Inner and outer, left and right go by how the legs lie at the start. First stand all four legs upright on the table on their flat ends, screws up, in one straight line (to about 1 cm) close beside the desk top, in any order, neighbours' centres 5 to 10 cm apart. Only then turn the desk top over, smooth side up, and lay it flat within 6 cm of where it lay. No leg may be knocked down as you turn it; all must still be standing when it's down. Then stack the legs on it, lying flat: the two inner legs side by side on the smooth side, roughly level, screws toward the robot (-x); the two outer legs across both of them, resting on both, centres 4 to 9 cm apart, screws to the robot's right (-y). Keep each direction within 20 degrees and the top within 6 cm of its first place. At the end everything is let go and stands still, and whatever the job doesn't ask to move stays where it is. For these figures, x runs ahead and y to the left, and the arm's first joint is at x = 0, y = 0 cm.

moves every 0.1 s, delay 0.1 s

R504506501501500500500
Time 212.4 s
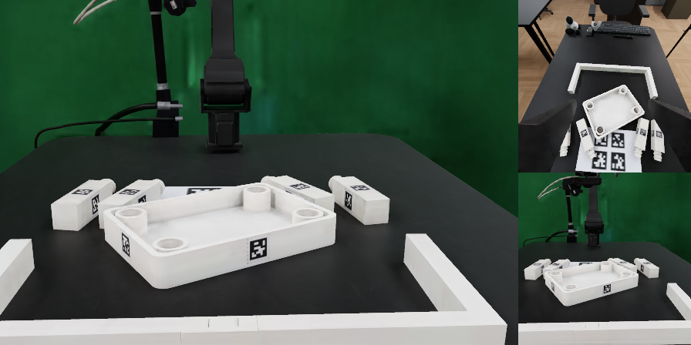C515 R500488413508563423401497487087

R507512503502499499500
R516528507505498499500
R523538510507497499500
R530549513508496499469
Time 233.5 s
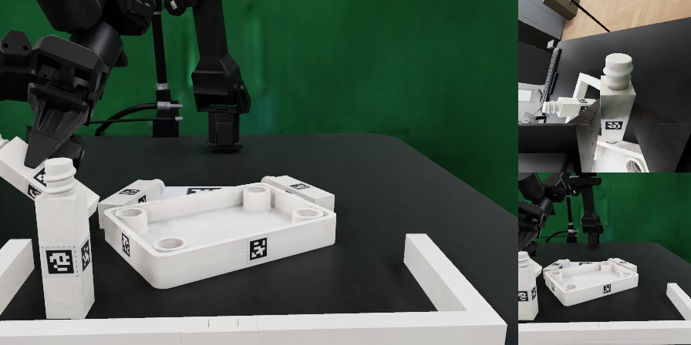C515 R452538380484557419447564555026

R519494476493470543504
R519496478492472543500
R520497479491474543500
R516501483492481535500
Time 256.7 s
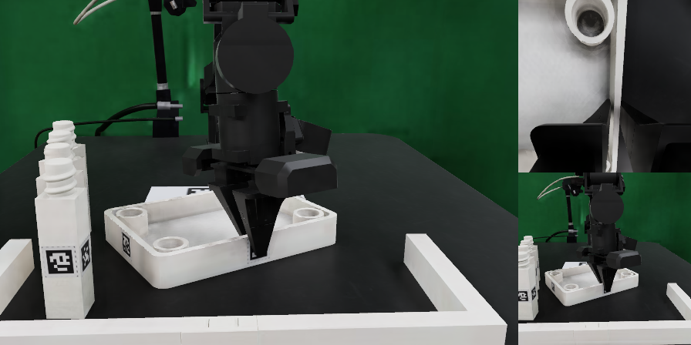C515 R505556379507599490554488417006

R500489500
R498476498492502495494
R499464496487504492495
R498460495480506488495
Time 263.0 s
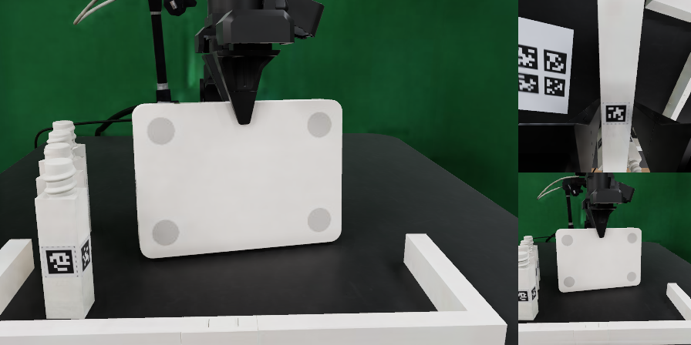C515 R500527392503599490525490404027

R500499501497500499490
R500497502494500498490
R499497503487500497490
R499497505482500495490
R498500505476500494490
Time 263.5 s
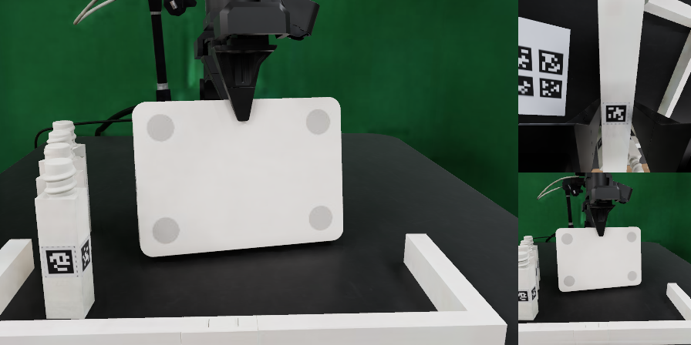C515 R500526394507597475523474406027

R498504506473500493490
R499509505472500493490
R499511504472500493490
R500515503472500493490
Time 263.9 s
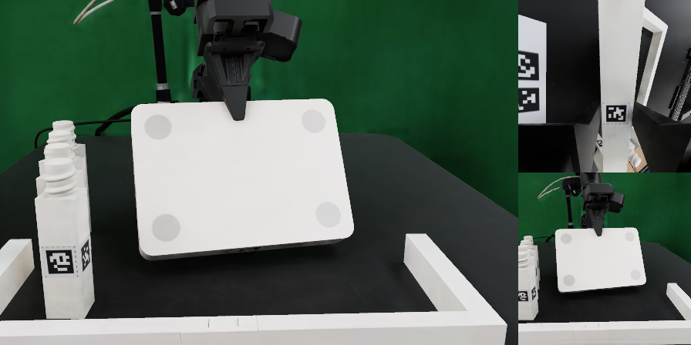C515 R499530396516580441519439423027

R501519502472500493490
R501520500475500494490
R501519499477500495490
R501514499484500496490
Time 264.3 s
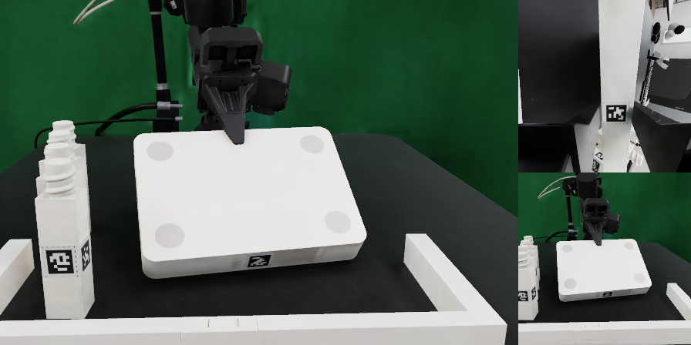C515 R499538396521553418513415449027

R501509499490500497490
R500503498495500499490
hold
hold
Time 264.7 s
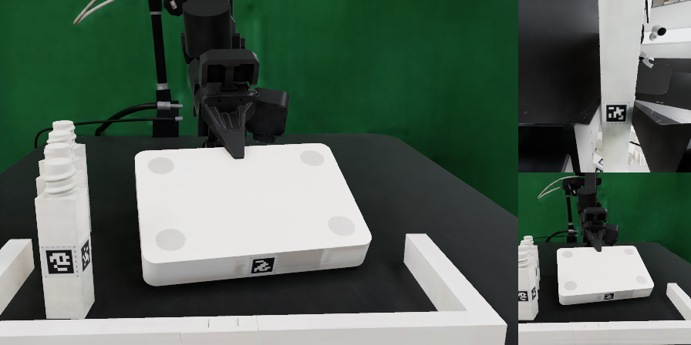C515 R499541396522545413510410457027

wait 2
R500500499501500500490
R499502499503500501490
R498506499507500502529
R499510499511501503529
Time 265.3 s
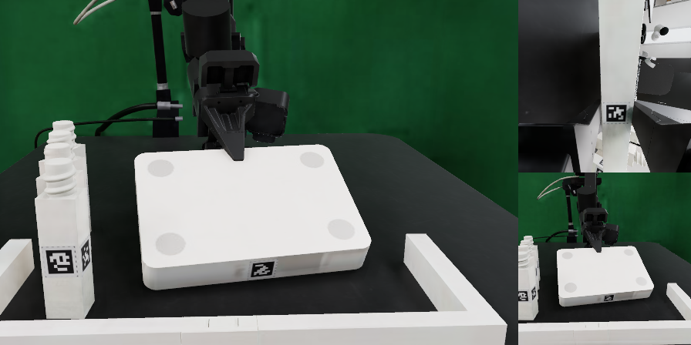C515 R499541395522548415511412454035

R499514500515501504532
R500516499516500504511
R500516501514500503507
R499515503512500503500
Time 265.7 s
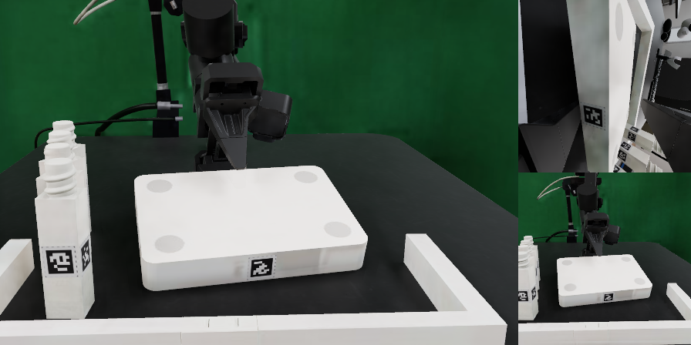C515 R499547396519565426516424437069

R499510506508500502500
R498506509505500501500
R497505512
R497503513
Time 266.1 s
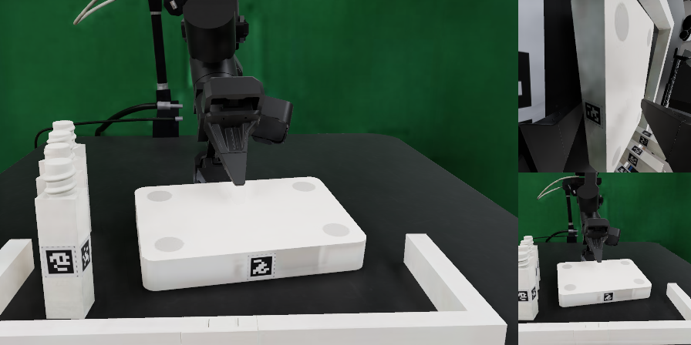C515 R498550399517571431517429431069

R497502513
R497501513
R498502511
R499502507
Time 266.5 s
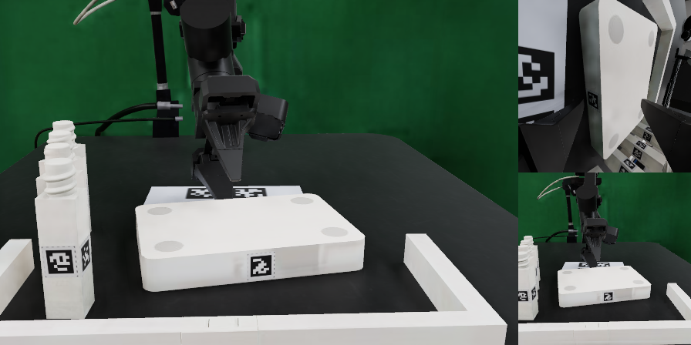C515 R497549403517571431517429431069

R499501504
R499502502
hold
hold
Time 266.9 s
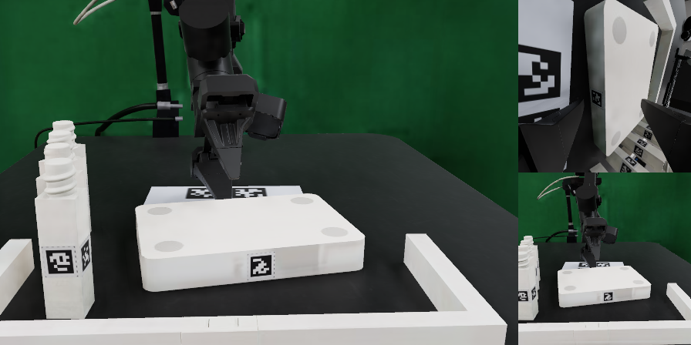C515 R497550404517571432517429431069

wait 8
R499495502
R499492503
R497487505503506494500
R495485506506513488500
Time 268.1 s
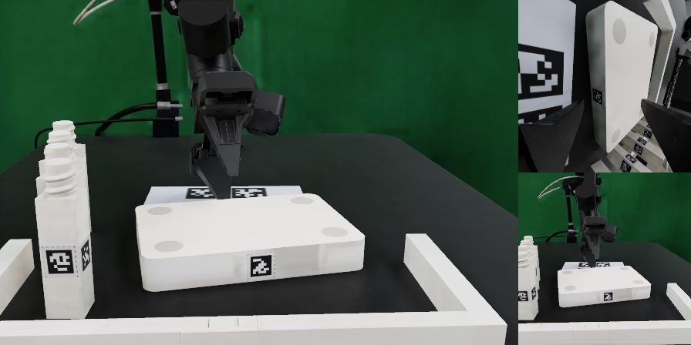C515 R496547405517571432515430430069

R492488505510524479500
R490492502514532473500
R488495500515538470500
R488497500516541469500
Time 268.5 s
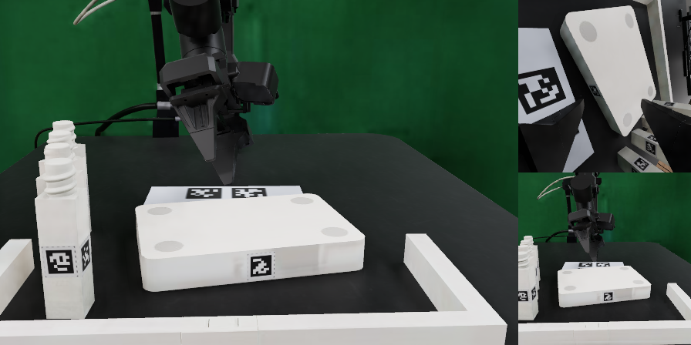C515 R493543406515577439462447424069

R487498500514543469500
R487498502513544470500
R487498503512545471500
R487498504511545472500
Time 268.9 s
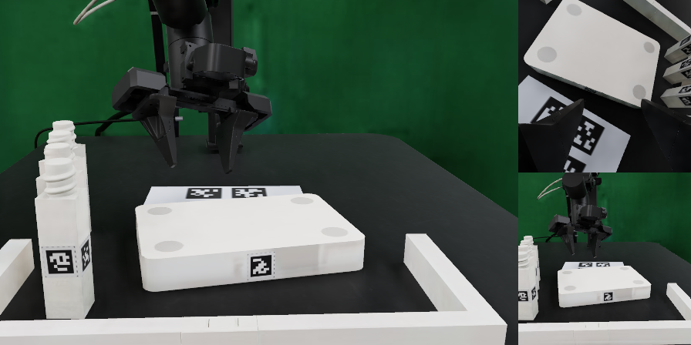C515 R488543407511583446410486459069

R486498504510545472500
R485498505509546472500
R485497505507547473488
R485498505506548474488
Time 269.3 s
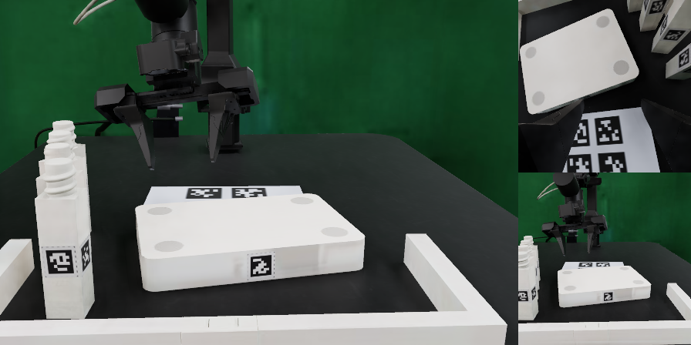C515 R482542409508586450406523524058

R484497506504548474500
R484497506503548474500
R484498506502548474500
R484498504501547474500
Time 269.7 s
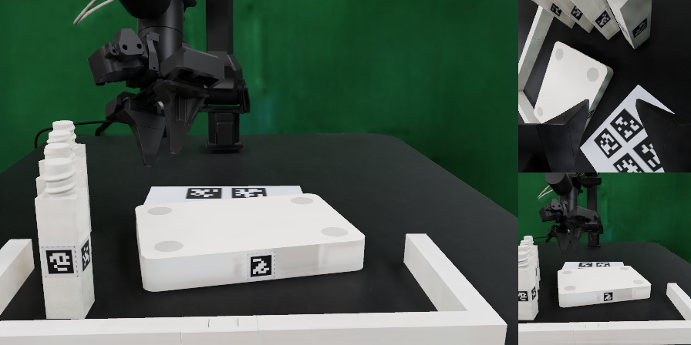C515 R476541411504586450453546575056

R483497503499548473500
R484497503498548473500
R483498501496547473500
R482498499495547473500
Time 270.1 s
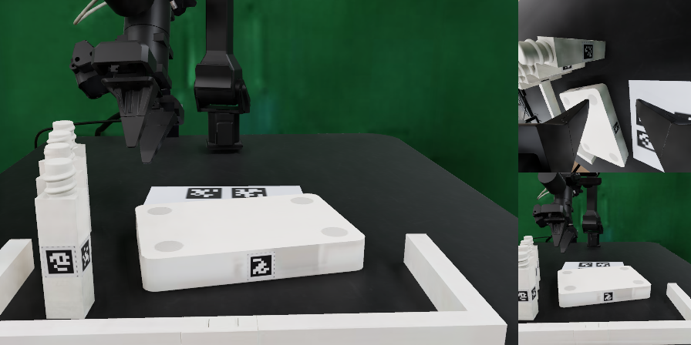C515 R469540412500585447527551581056

R482498496493546472500
R483497495491545472500
R483497490489544471500
R482497487488544470500
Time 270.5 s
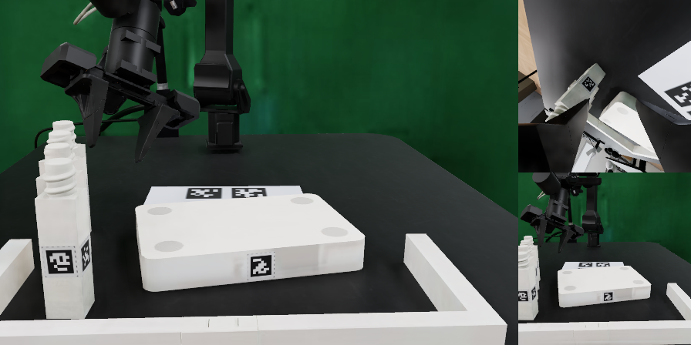C515 R462539409494579439585536538056

R483498485488539471500
R485498484488535473500
R490498487491524481500
R494499492494515488500
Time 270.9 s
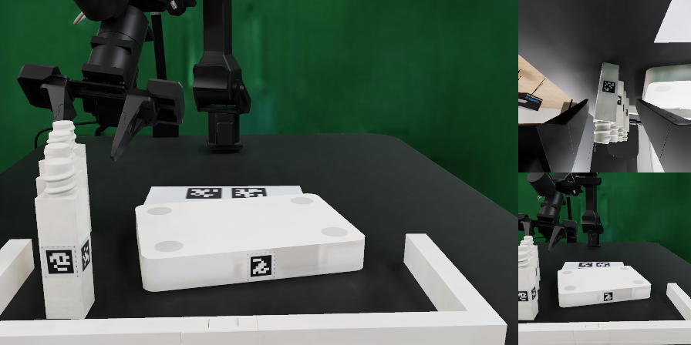C515 R456538403488572432599504487056

R497500496497506495500
hold
hold
hold
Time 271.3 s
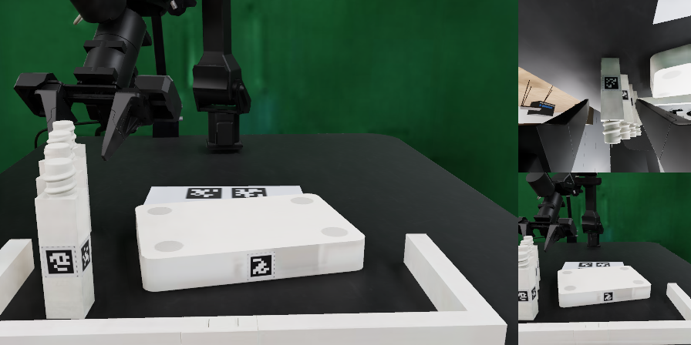C515 R455538402488571431598500482056

hold
R500501498
R499503495
R498505490
R497507486
R497507486500501500500
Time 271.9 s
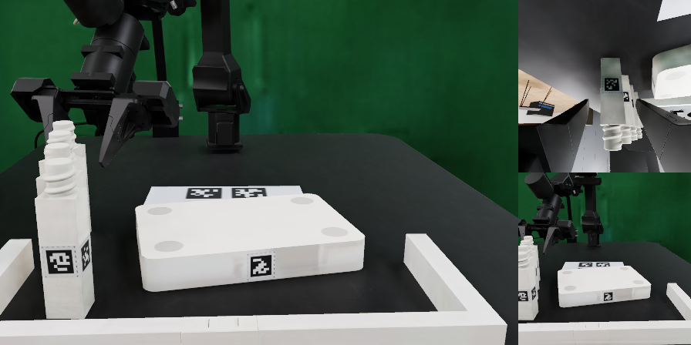C515 R455541399488571431599500483056

R497507486
R498504491
R499502495
R500501498499501500463
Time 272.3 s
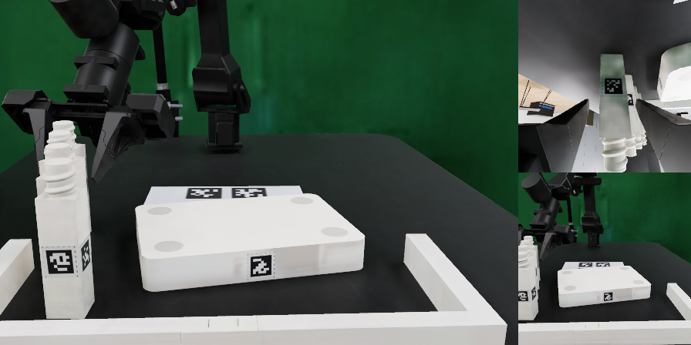C515 R454543396487571431598500482056

R500501499500501500463
R500500499500500500477
R500499499500500500493
R500499500500500500494
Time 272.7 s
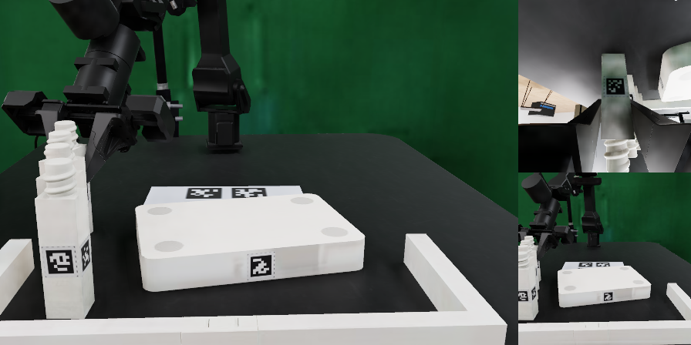C515 R454543395487571431598500481026

R500499500500500500494
R500495500
R501491500501499500490
R507484501502492507490
R512480502502486513490
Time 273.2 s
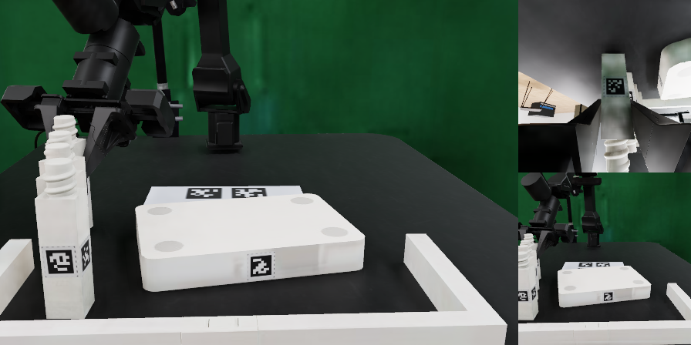C515 R455540396487572432599503484026

R521483503504474524504
R527485503505467531500
R532490504505461536500
R533493504505460537500
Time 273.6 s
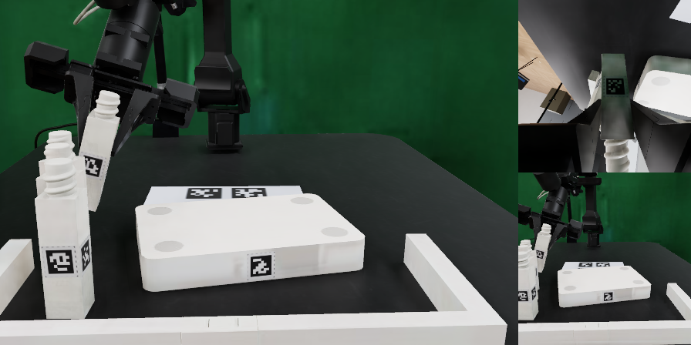C515 R465534397490571431588539528026

R533495503504460537490
R533496503504459537490
R534499503503459537504
R535500502502459537500
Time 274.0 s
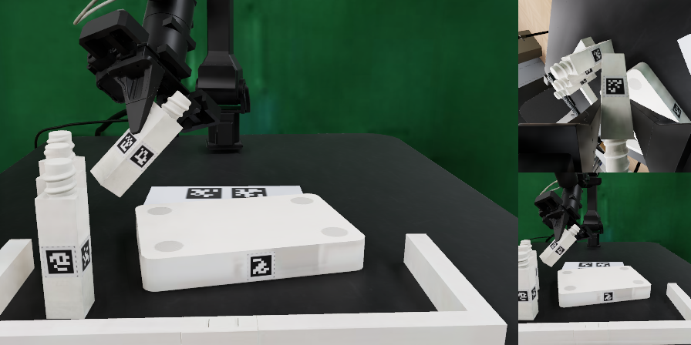C515 R478532398495571430530568567026

R535502501500459537500
R536503501500459537500
R537506500499458537490
R537507500498458536490
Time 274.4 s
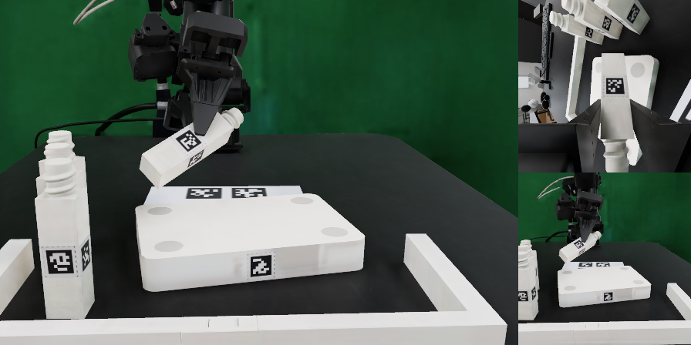C515 R493533398502570429454564562026

R537510500497459536504
R537511500496459537500
R538513499495459536500
R538514498494460535490
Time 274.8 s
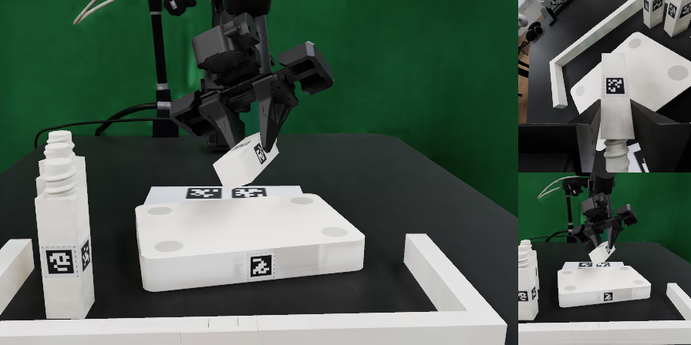C515 R508538398510569429406529515026

R530517499495468528490
R523516499495476521504
R511513500497487511500
R505510501499494505500
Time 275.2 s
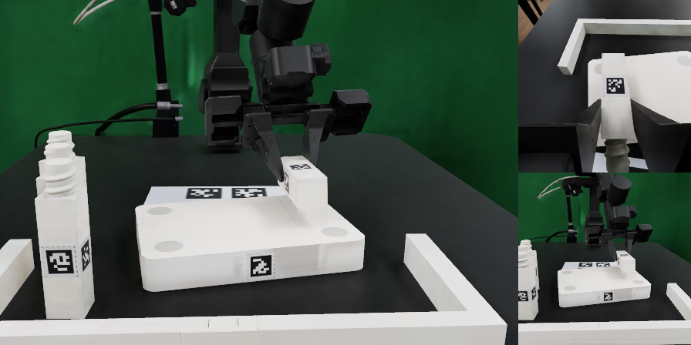C515 R518544398515569429402500478026

R500504500500499501490
hold
hold
R500500500500500500504
